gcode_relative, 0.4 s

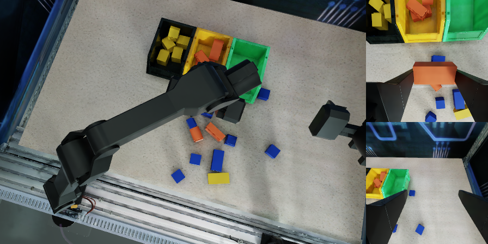R 352 -302 289, 75 3 -66, 2 -100 -2, 86. L 339 -7 143, 26 2 -97, -7 -100 -4, 60. Camera 150 0 750, 19 5 -98, 26 -97 0

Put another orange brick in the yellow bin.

T2 G91 G1 X19.5 Y2.1 Z10.6 A0.4 B-1.7 C-3.5 S52.8
